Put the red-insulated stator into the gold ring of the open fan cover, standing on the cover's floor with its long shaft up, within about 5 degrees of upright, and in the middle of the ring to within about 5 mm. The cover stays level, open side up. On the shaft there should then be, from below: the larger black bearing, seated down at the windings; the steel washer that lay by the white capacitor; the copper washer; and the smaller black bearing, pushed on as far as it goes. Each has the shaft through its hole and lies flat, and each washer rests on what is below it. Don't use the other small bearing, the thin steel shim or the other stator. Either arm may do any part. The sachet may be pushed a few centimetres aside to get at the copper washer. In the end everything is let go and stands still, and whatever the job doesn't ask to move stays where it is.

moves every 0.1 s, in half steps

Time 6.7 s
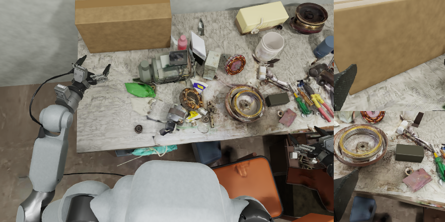C573 R627728304479557580596495529101e608704164 L436730377535526590593500464100e393741224

R492502525497490497500
R485502548494482498500
R472506587488466495500e616432592
R466508613484456494500e638412637
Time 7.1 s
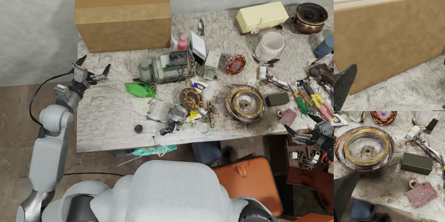C573 R621728318467562572589494546101e622696178 L436730377535526590593500464100e393741224

R460512629482452493500
R467510633482452493500
R467514636482452493500
R472512637482454493500
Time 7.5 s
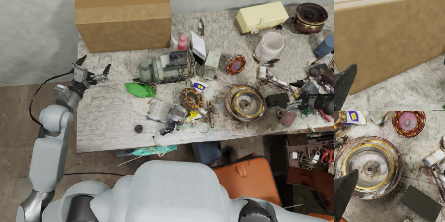C573 R611730344448571547565498576101e642682217 L436730377535526590593500464100e393741224

R464520625479478487500
R458524617479500485500
R441528599480512483500
R436530595479520482500
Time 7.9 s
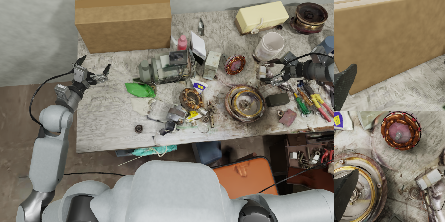C573 R601734367456582536566502575101e641671250 L436730377535526590593500464100e393741224

R430530590477522480500
R429530592479522479500
R447530592478526473500e373324647
R459528594478526470500e331346653
